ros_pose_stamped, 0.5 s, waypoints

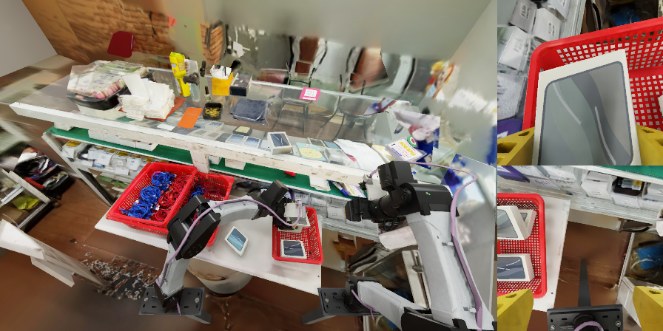R 198 -319 273, 34 0 -94, -5 -100 -1, 73. L 281 -136 94, 9 -71 -69, -97 10 -23, 62. Camera -111 41 858, 66 1 -75, 0 -100 0
right_pose: {position: {x: 0.1977, y: -0.3189, z: 0.2730}, orientation: {x: -0.985, y: 0.024, z: -0.170, w: 0.002}}
right_gripper: {position: 0.0732}
left_pose: {position: {x: 0.2814, y: -0.1360, z: 0.0942}, orientation: {x: 0.583, y: -0.712, z: 0.332, w: 0.208}}
left_gripper: {position: 0.0620}

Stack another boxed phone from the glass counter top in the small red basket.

right_pose: {position: {x: 0.1970, y: -0.3191, z: 0.2727}, orientation: {x: -0.985, y: 0.023, z: -0.168, w: 0.000}}
right_gripper: {position: 0.0724}
left_pose: {position: {x: 0.2862, y: -0.1351, z: 0.0713}, orientation: {x: 0.590, y: -0.712, z: 0.327, w: 0.197}}
left_gripper: {position: 0.0481}
